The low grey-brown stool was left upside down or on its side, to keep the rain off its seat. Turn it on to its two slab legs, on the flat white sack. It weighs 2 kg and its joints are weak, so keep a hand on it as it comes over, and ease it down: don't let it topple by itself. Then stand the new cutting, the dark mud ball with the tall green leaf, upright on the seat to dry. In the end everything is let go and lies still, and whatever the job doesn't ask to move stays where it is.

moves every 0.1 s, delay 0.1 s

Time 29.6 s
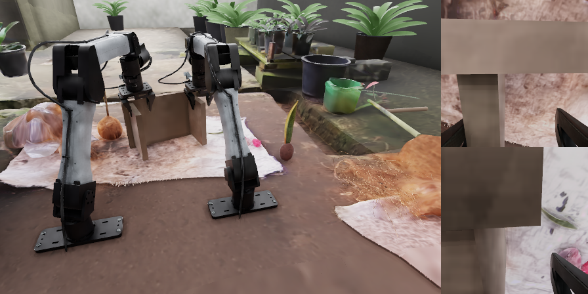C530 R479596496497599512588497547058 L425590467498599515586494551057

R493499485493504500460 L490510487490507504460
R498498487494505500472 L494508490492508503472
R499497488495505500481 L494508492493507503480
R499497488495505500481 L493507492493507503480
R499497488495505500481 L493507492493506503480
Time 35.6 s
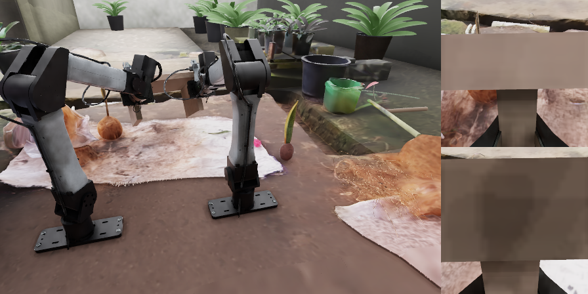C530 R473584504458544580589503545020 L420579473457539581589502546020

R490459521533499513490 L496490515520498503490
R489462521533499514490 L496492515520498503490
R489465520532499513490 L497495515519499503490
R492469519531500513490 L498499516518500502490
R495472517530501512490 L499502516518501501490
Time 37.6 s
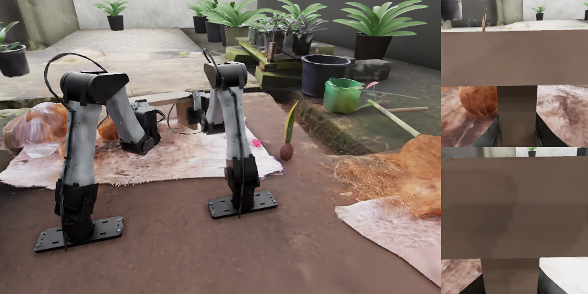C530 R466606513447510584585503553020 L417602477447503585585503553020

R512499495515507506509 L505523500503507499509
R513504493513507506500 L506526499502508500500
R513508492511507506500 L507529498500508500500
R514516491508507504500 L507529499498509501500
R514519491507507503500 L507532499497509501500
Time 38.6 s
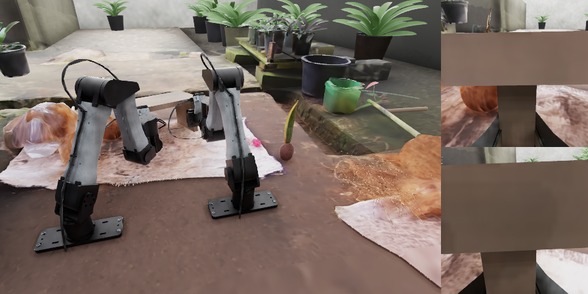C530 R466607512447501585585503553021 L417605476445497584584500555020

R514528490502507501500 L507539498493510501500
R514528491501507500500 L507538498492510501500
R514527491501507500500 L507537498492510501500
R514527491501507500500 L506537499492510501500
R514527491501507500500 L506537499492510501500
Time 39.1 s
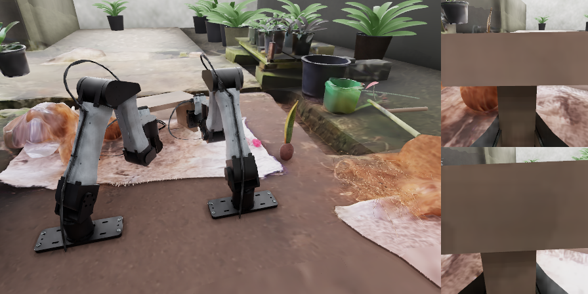C530 R466607512447500585585503553021 L417605476445497584584500555020

R514527491501507500500 L506537499492510501500
R513525492501507500500 L506535500492510501500
R511519495502506499500 L505527503494509501500
R511512499503506500500 L505517505495508501500
R510511499501505499500 L505517505494507502500
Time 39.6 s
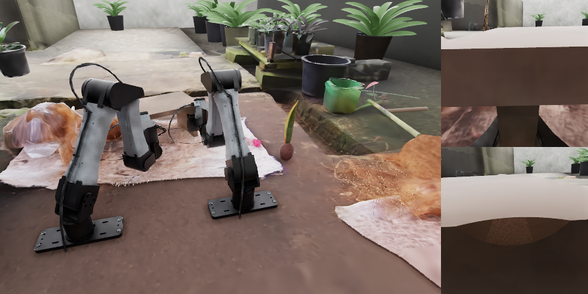C530 R467610510449499586586503551021 L418610474447498585585500553020

R510511499500504499500 L504517504494506502500
R510511499499504499500 L504517504494506502500
R510511499499504499500 L504517504494506502500
R510511499499503499500 L504517505494506502500
R509511499499503499500 L505517504494507502500
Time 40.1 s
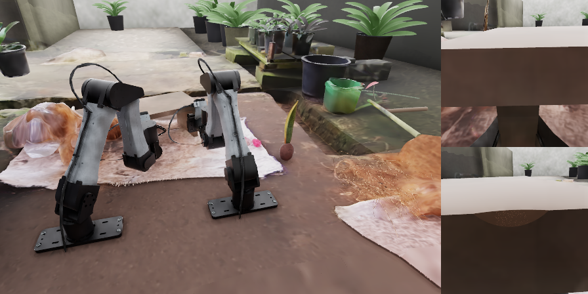C530 R467610510450497586586502550021 L418610474447498585585500553020

R509511499499503499500 L505517505494507502500
R509511499499503499500 L504517504494506502500
R509511499498503499500 L504517504494506502500
R509511499498503499500 L504517504494506502500
R509511499498503499540 L504517504494506502540
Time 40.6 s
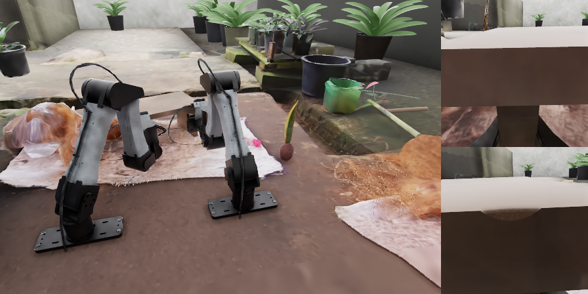C530 R467610510450496586586502550021 L418610474447498585585500553020

R509511499498503499540 L504517504494506502540
R504510497499500499537 L508512506496507501536
R493507493500496499515 L515502508499509500515
R491503494501495499508 L515498507500508499507
R491497495502495499500 L512498505500506499500
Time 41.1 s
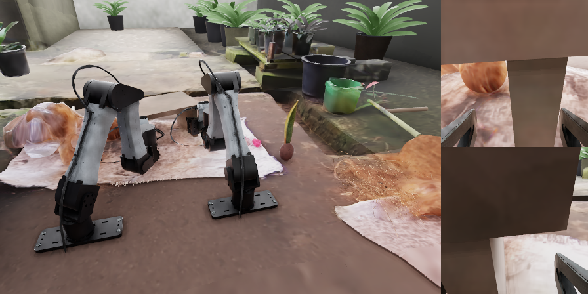C530 R472614511456500590590503544073 L416615474448502586586504552073

R492495497503496500500 L508497504500503499500
R494495497502496500500 L505495503
R498499490497496497500 L505496494498499499500
R502503483492496495500 L505498485494497498500
R509502474485497491500 L507497476490496496500
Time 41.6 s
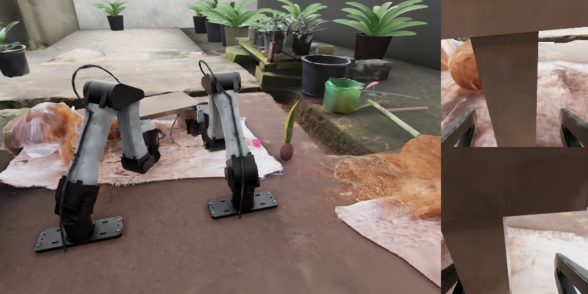C530 R471615509453502588588503547073 L419617474452505588588505548073

R512500469480497489500 L505497468487495495500
R515507470474497486500 L502498468486493495500
R516525471467497484500 L500502468485493495500
R515542471462497483500 L497506470483492496500
R514543469461497483500 L495508470483493497500
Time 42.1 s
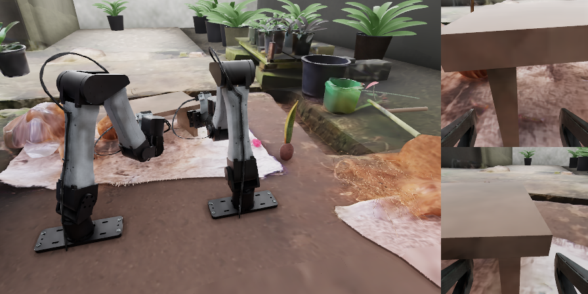C530 R474602499450509586586499550073 L425611466454519587588502547073

R511539465462494483500 L495506471483492497500
R508537462463491483500 L496502474484493497500
R519524461470488486500 L498498477486493496500
R532510460476487490500 L497496478487493496500
R545505454481488492500 L500494482488494496500
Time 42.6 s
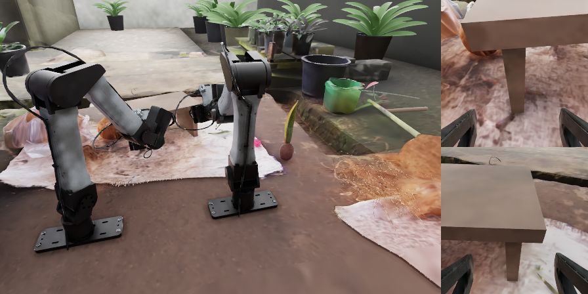C530 R479597493447529580582496557073 L427611459453538580587503550073

R545503448483487494500 L502490486490495495500
R539508441483488495500 L500492489493497497500
R535513435482488496500 L497495491496497499500
R531518429481491498505 L495498492497498501500
R528522425481493500505 L496498495
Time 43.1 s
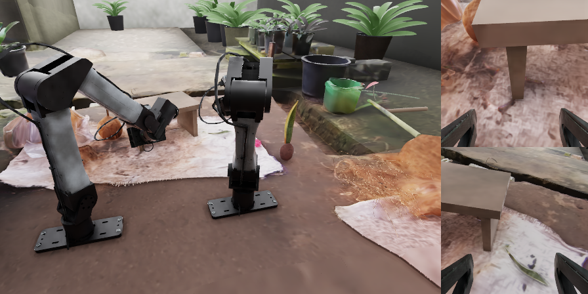C530 R503586481447529579579484559074 L429609455453548574585502552073

R522526421480497503506 L497495498
R516530418479499506500 L498493499
R509536418478504509507 L498493500
R504538419478507512505 L499493501
R500540423479512515507 L498494501
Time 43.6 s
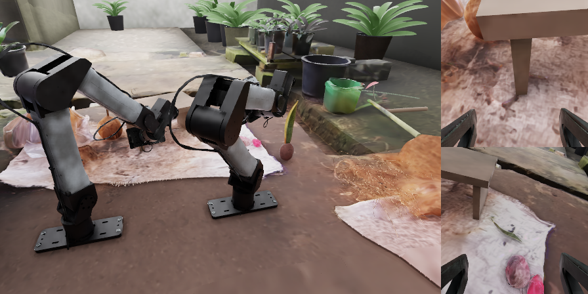C530 R522584462458533585582473551084 L428609454453550573585503552073

R498539428480515518505 L498496501
R499540437481518520505 L498498500
R499540446482519523500 L498498500
R507540457486519524500
R513539469490517526500
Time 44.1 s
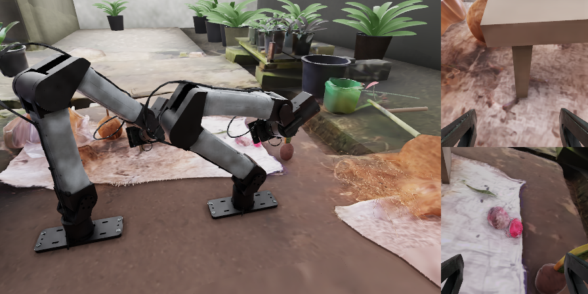C530 R539593442488542590593474524091 L428608454452548573585503553073

R520539481495515526500
R525536489500513524500
R523530498504510520500
R522524503506508519500
R513518507507506518500
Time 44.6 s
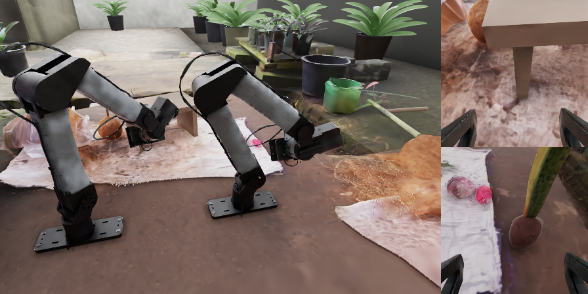C530 R558609437502545589599485505091 L428608454452548573584503553073

R508512509508504517500
R499511509508503519500
R494513510507501522500
R485510507505500522500
R480506504503499522500
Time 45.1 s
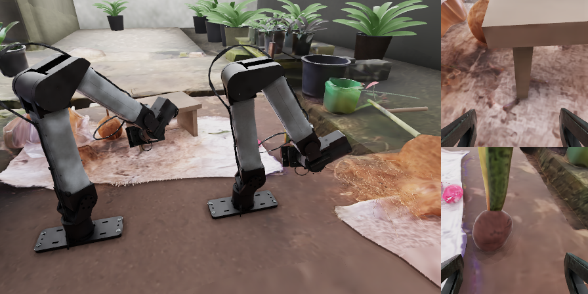C530 R569615440507537592599485499091 L428607454452548573584503553073

R476504501501499521500
R474505500500498522500
R472507499500498523500
R472507499500498523500
R473508499499498523500
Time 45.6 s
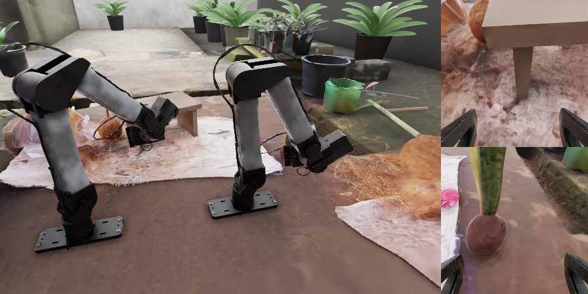C530 R570614441507534594599484498091 L428607454452548573584503553073

R475509498498499522500
R477509497498500520500
R481508497497500517500
R483507497497500515500
R485507497497500513500
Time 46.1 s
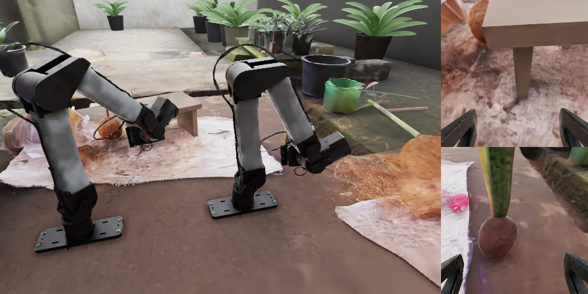C530 R567614442503534594600493499091 L428607454452548573584503553073

R488505498498500510500
R490504498498500508500
R493503499499500506500
R495503499499500505500
R497502499499500503500
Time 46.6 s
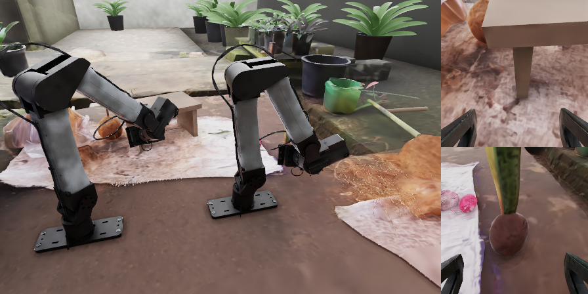C530 R564615441500536593600502499091 L428607454452548573584503553073

R499501500
R500501500
hold
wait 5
R505501504501500497500
R508502509503499495500
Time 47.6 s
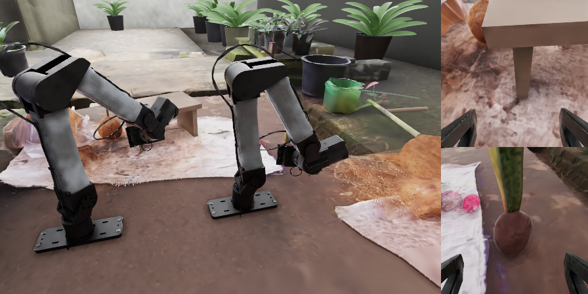C530 R563616441499536593600504500091 L428607454452548573585503553073

R509506517505497494500
R507511522506496495500
R501515526507494497500
R498516528507494499500
R495516528507493501500
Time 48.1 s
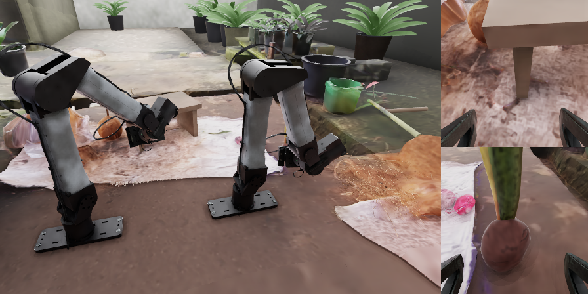C530 R565620449494532595600500506091 L428607454452548573585503553073

R493515527506492502500
R495507517505495501500
R499499509504498499495
R503494503504500497495
R501495501503500499491
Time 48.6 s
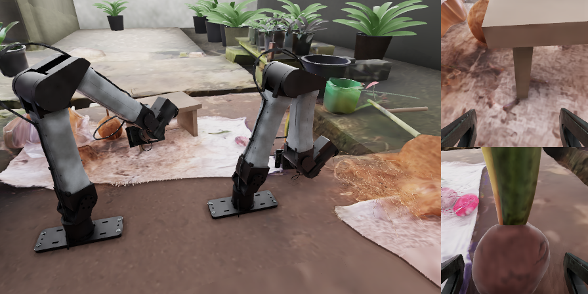C530 R563626457487528595599502513089 L428607454452548573585503553073

R499498500502499500491
R497499500501499501491
R497500499501499501491
R498501499500500501491
R498502499500500501491
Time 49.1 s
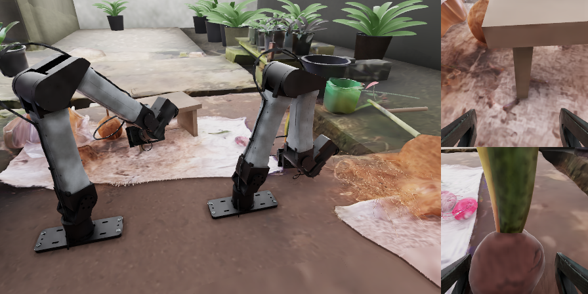C530 R563625457487526595599500514073 L428607454452548573585503553073

R498502499500500501491
R498502499500500501491
R498502499500500501491
R500501499499500500491
R501501499499501500491
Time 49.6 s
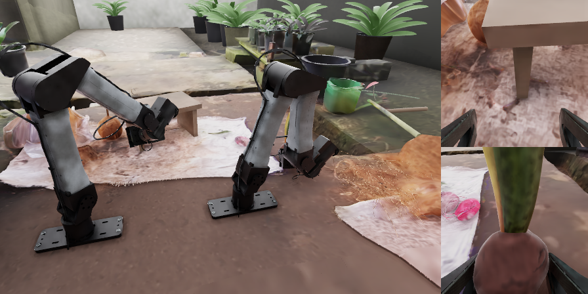C530 R563625457486526596599501515057 L428607454452548573585503553073

R501501500499501500491
R502501500499501500491
R502501500499501499491
R501501500499501499491
R501501500499501500495
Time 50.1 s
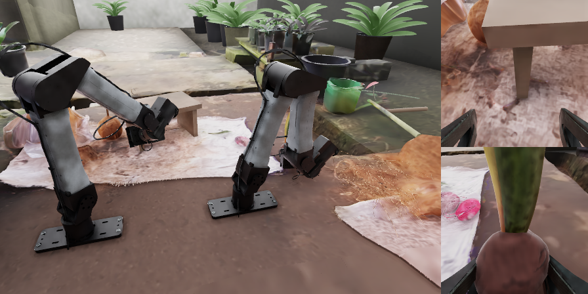C530 R563625457485526596599501515051 L428607454452548573585503553073

R501501500499501500495
R499496498498501502495
R496491497497501505506
R499474499498501502500
R501457501502499498500
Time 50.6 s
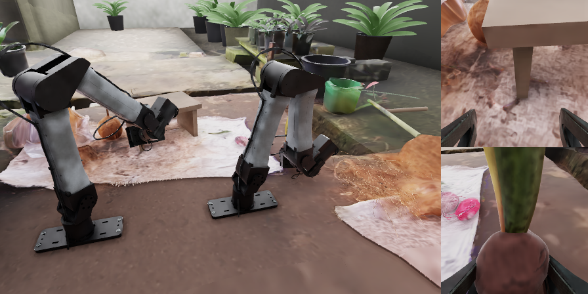C530 R562624456487528595599504513051 L428607454452548573585503553073

R502461503504498496500
R503473504504497497500
R501488503503497500500
R500491502503497500500
R502489503504497498500
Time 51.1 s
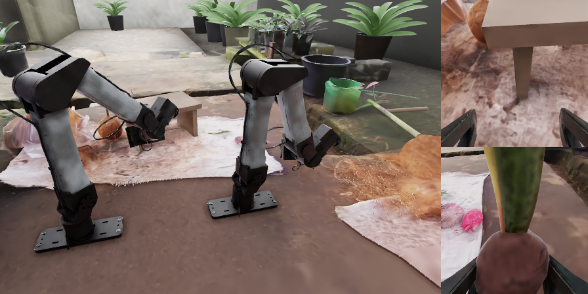C530 R562617456488530595599504511051 L428607454452548573585503553073

R503488504505497497500
R503488504505497496500
R501489503505497497500
R499492502504498497500
R499494501503498498500
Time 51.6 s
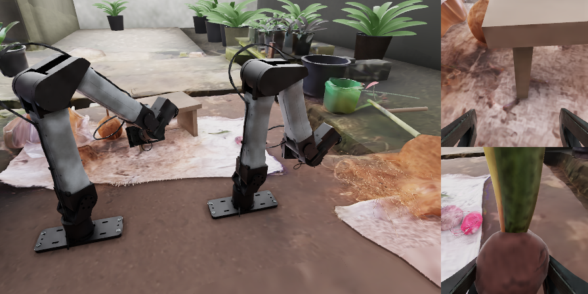C530 R563615457487528595599503512051 L428607454452548573585503553073

R499496501
R499498500
hold
hold
hold
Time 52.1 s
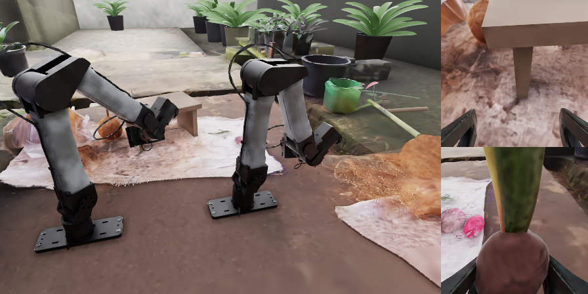C530 R563614457486526595599502514051 L428607454452548573585503553073

R498495506499499501500
R495491513498497503500
R487480527498493503500
R481473537497491504500
R475469544496489504500
R473468547495490504500
R470470547494490504500
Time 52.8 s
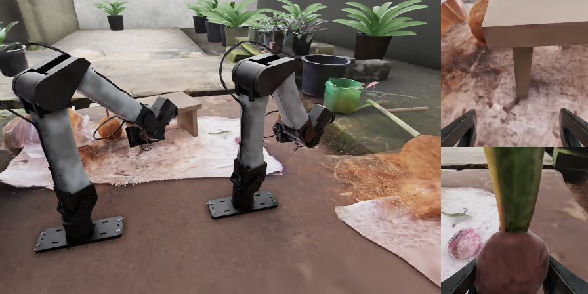C530 R555603470470524592595499531051 L428607454452548573585503553073

R466472546494491503500
R463474544494491503500
R460475543494492502500
R457478541494492501500
R455482541494493501500
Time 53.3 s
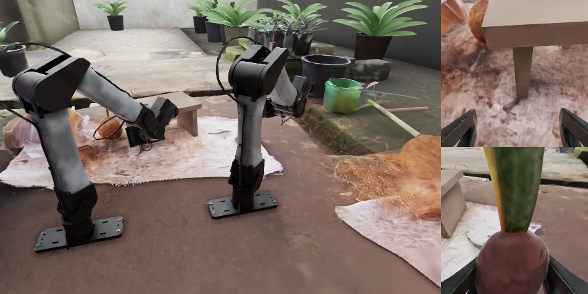C530 R537588489450524583585499552051 L428607454452548573585503553073

R452488539494493501500
R451493538493493501500
R448495535494493501500
R446495533495494500500
R443496529496494500500
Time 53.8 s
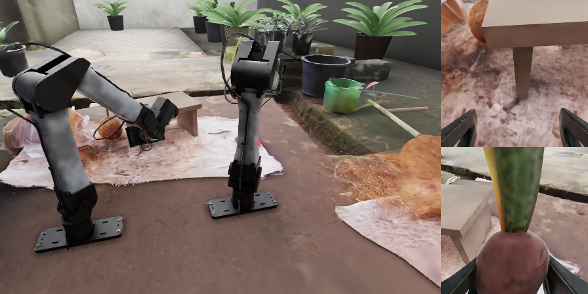C530 R513580502434525570573500569051 L428607454452548573585503553073

R441497528496494499500
R440499525497494499500
R440501522497495499500
R439505517497495499500
R437505515498495499500
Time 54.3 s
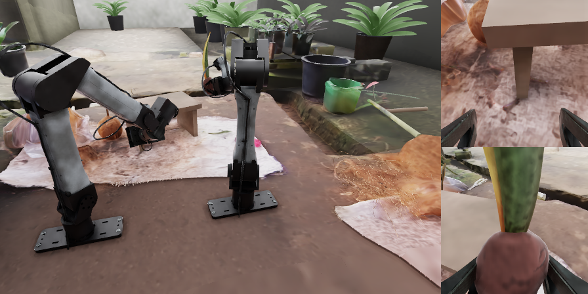C530 R484578508421526556558502581051 L428607454452548573585503553073

R436504513499496498500
R435502510500496498500
R438500507501496499500
R441500505501497499500
R449500504501498499500
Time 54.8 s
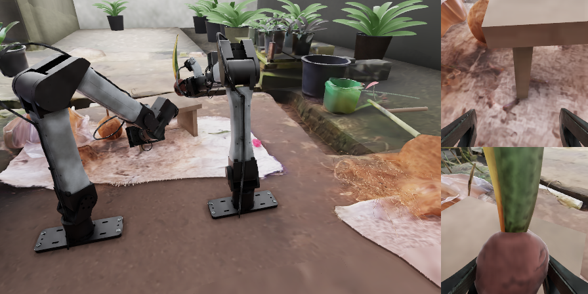C530 R455579507413528540543503590051 L428607454452548573585503553073

R455500505502499499500
R467503507503501500500
R476506508504502500500
R488513511504505500500
R495518513503506500500
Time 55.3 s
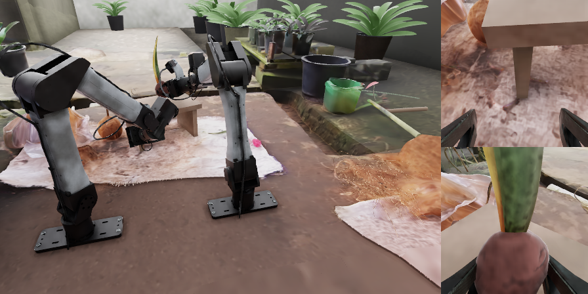C530 R439581503409528532534503594051 L428607454452548573585503553073

R499522512502506499500
R501528510500506499500
R501523509500506499500
R501516509500506499500
R501508510501506499500
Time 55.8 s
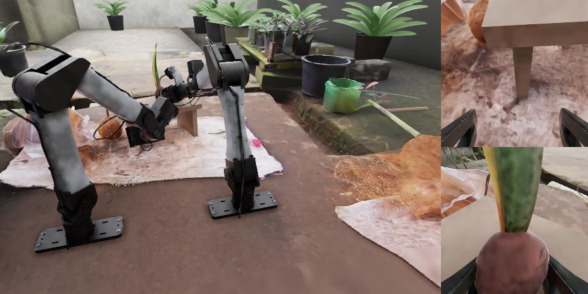C530 R438586504409528532534503594051 L428607454452548573585503553073

R501507510501506499500
R501508510501506499500
R501508510501506499500
R501507508501505499500
R500507505500504499500
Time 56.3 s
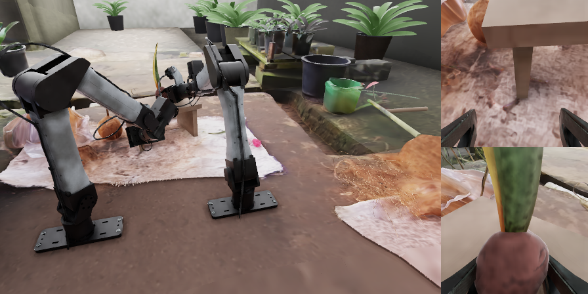C530 R438587505410527535536502593051 L428607454452548573585503553073

R500507503
R501507502
R501507501
R501506500
R501506500
